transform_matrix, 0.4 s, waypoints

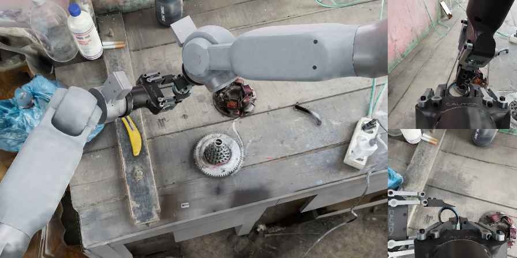R 627 -15 145, 37 5 -93, 28 -96 6, 6. L 623 0 147, 34 -79 -51, -94 -29 -16, 44. Camera 111 87 1006, 42 -9 -90, -22 -98 0
right matrix: 0.884 0.281 0.373 0.627 0.284 -0.958 0.048 -0.015 0.371 0.063 -0.927 0.145; gripper: 0.006
left matrix: 0.020 -0.942 0.336 0.623 -0.533 -0.294 -0.793 0.000 0.846 -0.163 -0.508 0.147; gripper: 0.044

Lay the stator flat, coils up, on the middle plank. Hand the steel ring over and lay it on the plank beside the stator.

right matrix: 0.887 0.283 0.366 0.625 0.284 -0.957 0.052 -0.013 0.365 0.058 -0.929 0.143; gripper: 0.000
left matrix: 0.025 -0.938 0.346 0.624 -0.524 -0.307 -0.795 0.000 0.851 -0.161 -0.499 0.148; gripper: 0.061
